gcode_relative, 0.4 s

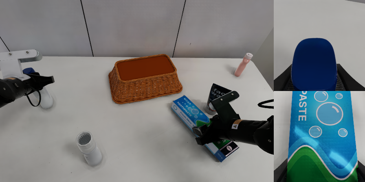R 267 -234 30, 53 32 -79, 50 -86 -1, 51. L 384 331 129, 78 20 -59, 25 -97 -1, 36. Camera -8 -8 531, 65 -1 -76, 0 -100 1

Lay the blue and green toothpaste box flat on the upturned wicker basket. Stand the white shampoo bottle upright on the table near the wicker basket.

T1 G91 G1 X0.0 Y-0.2 Z12.4 A-0.2 B-0.1 C0.1 S10.6
T2 G91 G1 X-0.5 Y0.3 Z11.7 A-0.1 B0.0 C0.5 S0.0
